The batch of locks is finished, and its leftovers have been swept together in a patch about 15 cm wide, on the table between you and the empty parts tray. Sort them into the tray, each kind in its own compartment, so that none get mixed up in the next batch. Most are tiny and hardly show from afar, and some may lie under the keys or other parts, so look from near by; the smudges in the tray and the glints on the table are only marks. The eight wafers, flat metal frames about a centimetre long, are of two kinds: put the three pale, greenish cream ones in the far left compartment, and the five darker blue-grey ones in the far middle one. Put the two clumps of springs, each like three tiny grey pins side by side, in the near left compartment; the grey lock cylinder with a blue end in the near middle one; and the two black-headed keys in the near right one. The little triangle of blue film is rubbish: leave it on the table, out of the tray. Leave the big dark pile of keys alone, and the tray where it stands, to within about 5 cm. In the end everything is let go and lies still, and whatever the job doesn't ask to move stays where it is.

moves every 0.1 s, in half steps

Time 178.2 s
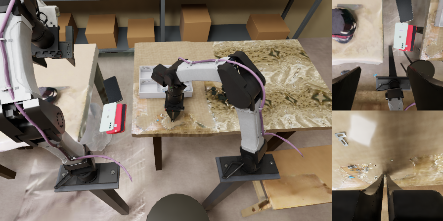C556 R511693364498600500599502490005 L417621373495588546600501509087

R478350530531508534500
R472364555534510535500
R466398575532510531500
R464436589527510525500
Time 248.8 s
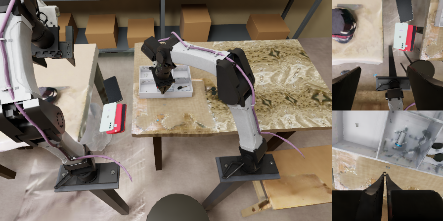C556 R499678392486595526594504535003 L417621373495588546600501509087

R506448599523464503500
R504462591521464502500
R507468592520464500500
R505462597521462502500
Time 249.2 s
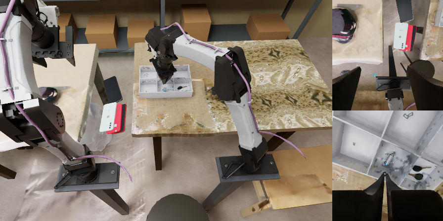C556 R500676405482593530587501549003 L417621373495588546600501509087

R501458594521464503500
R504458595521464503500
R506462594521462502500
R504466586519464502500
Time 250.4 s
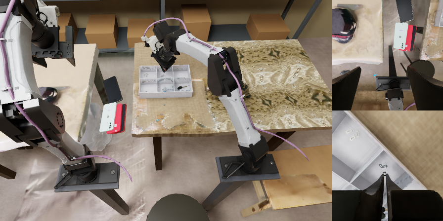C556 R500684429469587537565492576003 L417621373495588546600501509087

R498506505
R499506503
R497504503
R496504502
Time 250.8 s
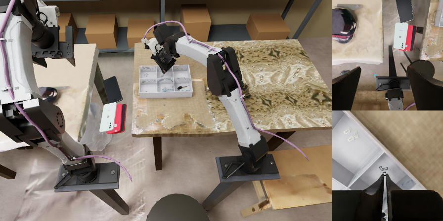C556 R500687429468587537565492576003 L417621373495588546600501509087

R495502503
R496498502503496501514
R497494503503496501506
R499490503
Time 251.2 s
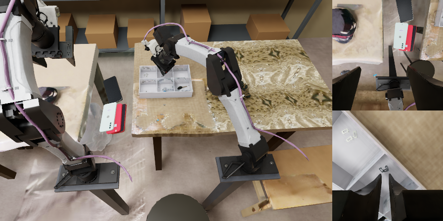C556 R500689429468588536565492576011 L417621373495588546600501509087

R497486503
R497486503
R497486503
R497486503
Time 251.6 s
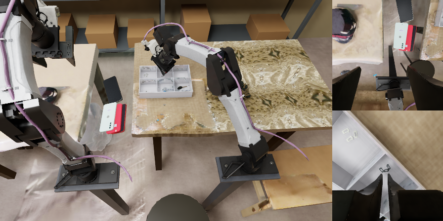C556 R500689429468588536564492576009 L417621373495588546600501509087

R497486503
R497486503
R497486503
R497486503
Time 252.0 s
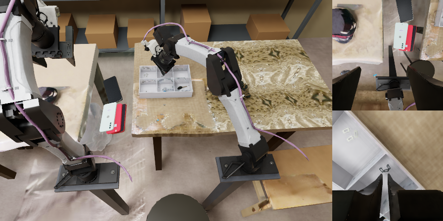C556 R500689429468588536563491577009 L417621373495588546600501509087

R497486503
R497486503
R497486503
R497488503
R497488503
R499490503
R499492503
R500494500
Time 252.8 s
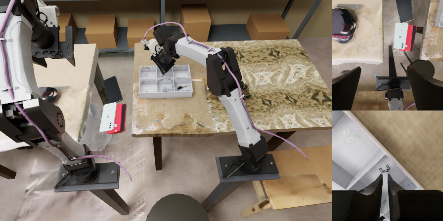C556 R499688429467587537563491577009 L417621373495588546600501509087

R500494500
R500494500
R500494500
R500494500
R500494500
R500494500
R500494500
R500494500
R500496500
R497448503506500504500
R496402506512500508500
R495378498510488502500
R493376490506478493500
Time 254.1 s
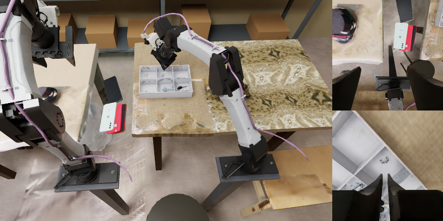C556 R501675427468588536562491578009 L417621373495588546600501509087

R493418466500468487509
R485476448498462481509
R490538445490470478505
R491540438490468478500
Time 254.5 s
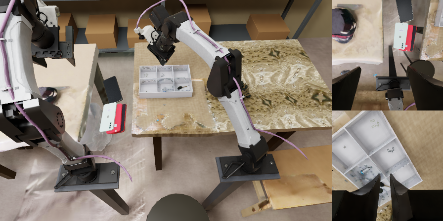C556 R499664421468589532550487586017 L417621373495588546600501509087

R501538427486468475500
R509526439490474478500
R504514437493472481500
R506514427492470477500
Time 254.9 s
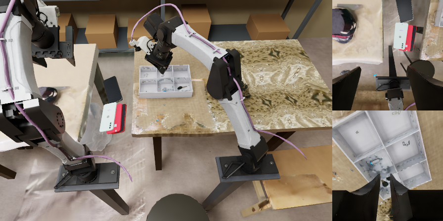C556 R499667409473594521535489593017 L417621373495588546600501509087

R509516439493476479500
R507520435493474479500
R510524427491470476500
R514522441492476477500
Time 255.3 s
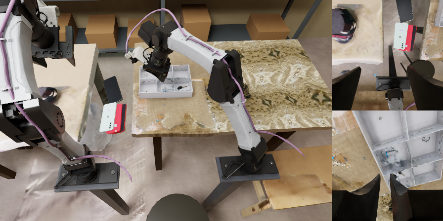C556 R498668398479597513520491598017 L417621373495588546600501509087

R509524439492472477500
R512530431491470476500
R516530444493476479500
R510552460492476477500
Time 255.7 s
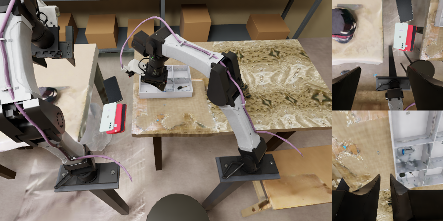C556 R498670387486599507506494600017 L417621373495588546600501509087

R512566474492476477500
R515580480490478474500
R517586485490480474500
R515590489489486476500
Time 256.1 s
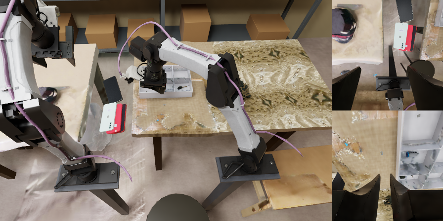C556 R498673385490599505497495600017 L417621373495588546600501509087

R516594488489490476500
R516592492490494478500
R515584493492496482500
R515580493492496484500
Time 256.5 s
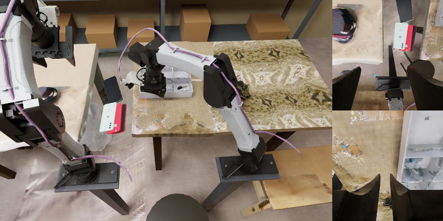C556 R498678385493600503495497600017 L417621373495588546600501509087

R516578492490496483500
R518576492490496483500
R516578492490496483500
R516574492492498484500
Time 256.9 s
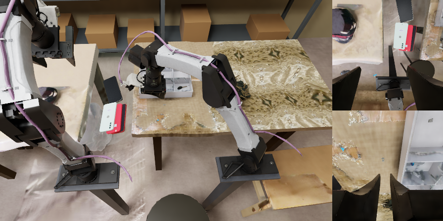C556 R498681385494600502495497600017 L417621373495588546600501509087

R516570492492498484500
R517564490492498484500
R516560491492498484500
R516560492492498484500
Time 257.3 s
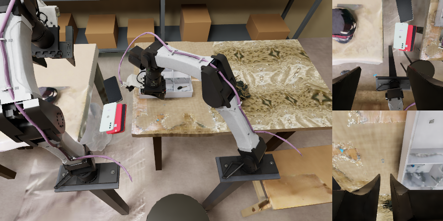C556 R498682385495600502495498600017 L417621373495588546600501509087

R516560492491498486500
R516552491492498488500
R511530495496498491500
R503508501
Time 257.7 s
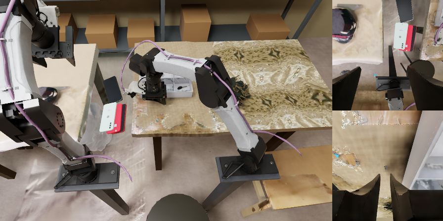C556 R501689384501600498494502600017 L417621373495588546600501509087

hold
R496496502
R496496502
R496496502
R496496502
R496496502
R496496502
R496496502
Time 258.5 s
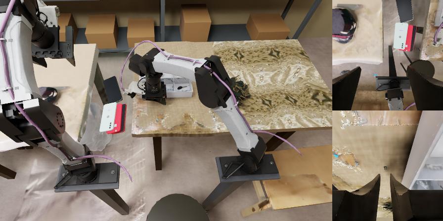C556 R500689384501600499493501600017 L417621373495588546600501509087

R498498501
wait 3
R502508499
R504516498
R505522496
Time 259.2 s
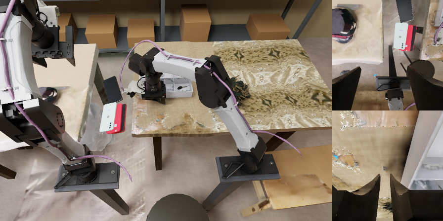C556 R500689384500600500493500600017 L417621373495588546600501509087

R508522494
R510524493
R508524494
R508528494
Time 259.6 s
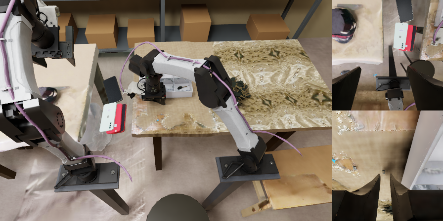C556 R500691385500600500493500600017 L417621373495588546600501509087

R510528493
R512524492
R510518493
R510514493
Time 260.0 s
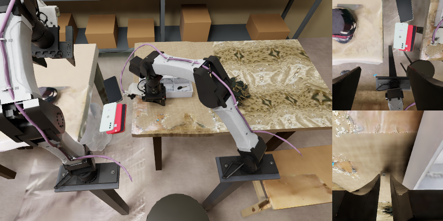C556 R500693384500600500493500600017 L417621373495588546600501509087

R510514493
R508514494
R506510495
R504506498
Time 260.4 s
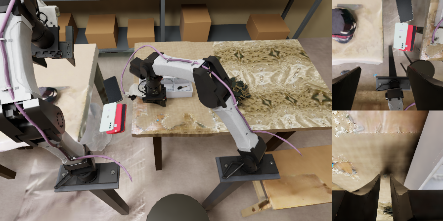C556 R500694384501600499493501600017 L417621373495588546600501509087

R504506498
R504504498
R504504498
R504504498
R503504497
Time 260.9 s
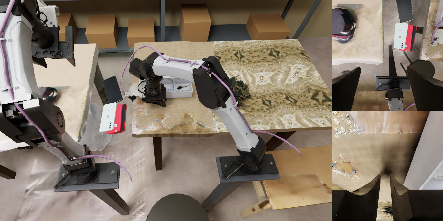C556 R500694384502600500493500600017 L417621373495588546600501509087

R502504495
R502504495
R502504495
R502504495
R501504497496500502494
R501502497496500502494
R500502496496500502491
R500502496496500502493
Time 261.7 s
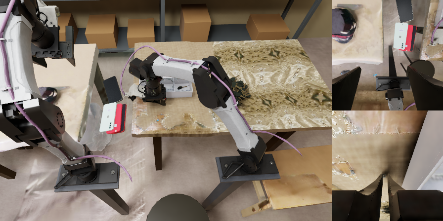C556 R500694385502600502492498600008 L417621373495588546600501509087

R501502493495500503495
R500502491494502501500
R502502490492502502500
R500502491492502502500
R500502491494502501504
R498502492495502503500
R498502492495502503500
R498502492495502503500
R498502492495502503500
R498502492495502503500
R498502492495502503500
R488460499501502513500
R479416507510502522500
R480398505511516528500
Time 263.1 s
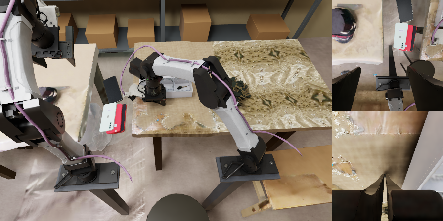C556 R500694384501600501492499600004 L417621373495588546600501509087

R484382509516530530500
R490376520519542531500
R497382532519550531500
R500404553518554529500
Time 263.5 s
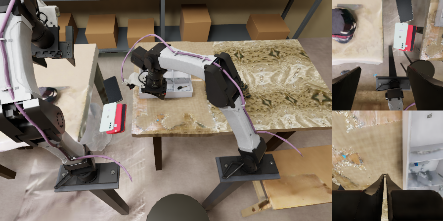C556 R499682385489599505510496599004 L417621373495588546600501509087

R500416568518556529500
R499426580521556530500
R494426587521554532500
R494426587521554532500
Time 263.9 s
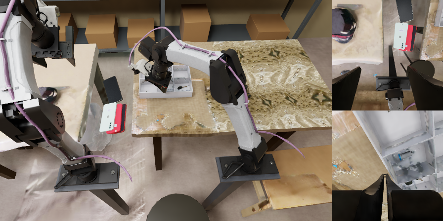C556 R500680393483598511533495594004 L417621373495588546600501509087

R492426587521554532500
R494430587521554530500
R494434587521554530500
R494440588520554528500
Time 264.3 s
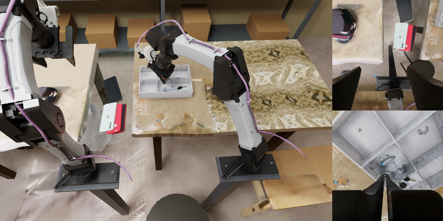C556 R500677405474594523559496581004 L417621373495588546600501509087

R499446589519554527500
R500450590518556525500
R503458589515556524500
R503464589515544517500
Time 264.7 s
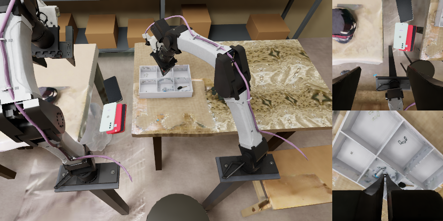C556 R500674416470590533577502564004 L417621373495588546600501509087

R506464590514530511500
R505476588513518505500
R508490580512512503500
R506508561512508501500
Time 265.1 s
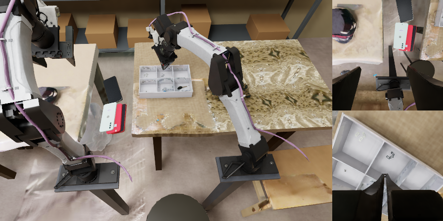C556 R500676425470588536581504558004 L417621373495588546600501509087

R507518543512506501500
R502502534512506503500
R508506523509504500500
R509510520508504498500
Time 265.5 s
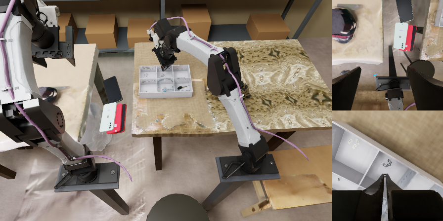C556 R499682429470588537582504557003 L417621373495588546600501509087

R509512520508504498500
R510504517508504498500
R507500515508504498500
R504496514508502498500
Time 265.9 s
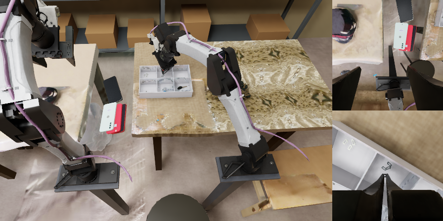C556 R500687429470588537582504557003 L417621373495588546600501509087

R500492513508502498500
R497492512508502498500
R494496511508500498500
R493500508508500498500
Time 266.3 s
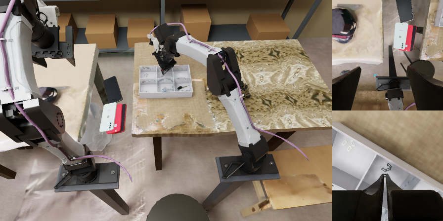C556 R499688429470588538582504557003 L417621373495588546600501509087

R494498507508500498514
R497494508508502498510
R498486510508502498507
R496482511508502498500
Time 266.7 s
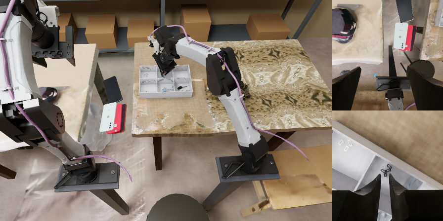C556 R500690429470588537582504557014 L417621373495588546600501509087

R497480512508502498500
R497480512508502498500
R494480511509500500500
R496480511509500500500
R496482511506500499500
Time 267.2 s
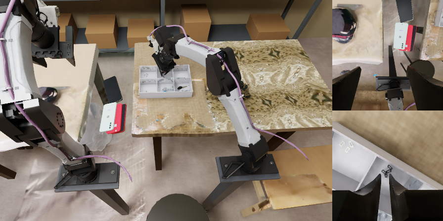C556 R499690429470587538582503557014 L417621373495588546600501509087

R500482509
R499482507
R500492504
hold
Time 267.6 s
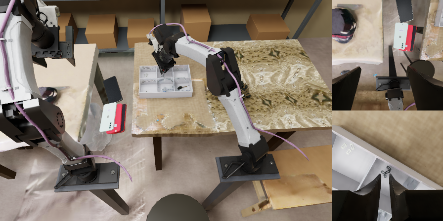C556 R499688430471587540582502557014 L417621373495588546600501509087

hold
hold
hold
hold
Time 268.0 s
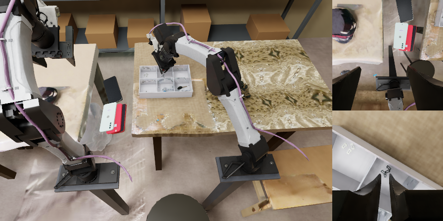C556 R499687430471587540582501557014 L417621373495588546600501509087

hold
R498456501504500505500
R497408503510500508500
R496384495504514509500
R497368488497528508500
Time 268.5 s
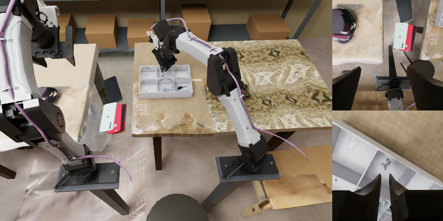C556 R500679428473589538583502555014 L417621373495588546600501509087

R491388467493538510500
R485442448489544509500
R496500443482536504500
R499500435482538504500
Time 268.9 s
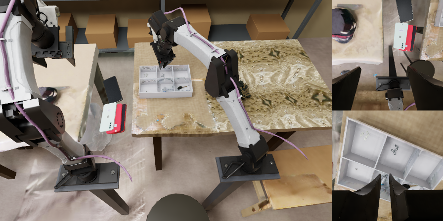C556 R498671422477590537590506543014 L417621373495588546600501509087

R507486424482542504500
R507468439489536505500
R502462433490538507500
R504470423487540506500
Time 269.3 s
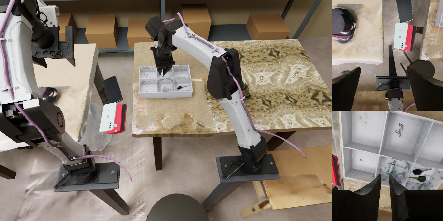C556 R498672412483593532596508528014 L417621373495588546600501509087

R507480433486536504500
R505482429486538502500
R506484422484542503500
R507484435488536503500
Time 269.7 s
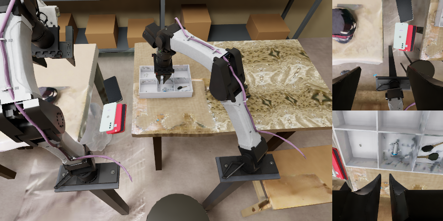C556 R499672400489596524599509511014 L417621373495588546600501509087

R506480431486538504500
R506482422484540503500
R507482433486536504500
R502486428485538505500
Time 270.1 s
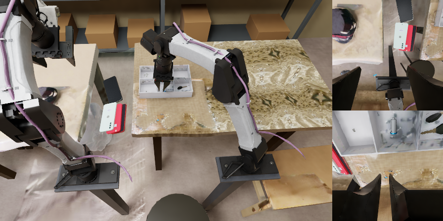C556 R499672389494598517599508493014 L417621373495588546600501509087

R504490419482540504500
R505490429485534505500
R501512436483538506500
R502528442482540504500
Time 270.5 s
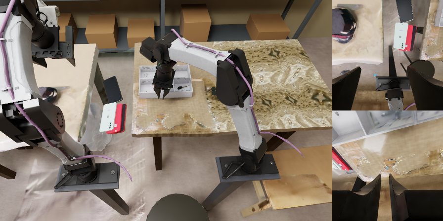C556 R499675379497599510597505477014 L417621373495588546600501509087

R501530453484536503500
R500530467487526501500
R499528478492518502500
R503532483491512500500
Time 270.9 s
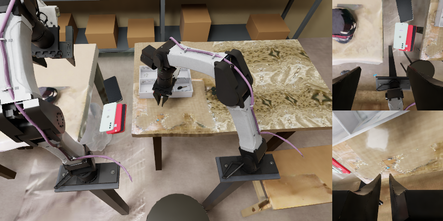C556 R499680375498600505594504466014 L417621373495588546600501509087

R508536483490510498500
R508536483492508497500
R510540484491508495500
R510540484491506495500
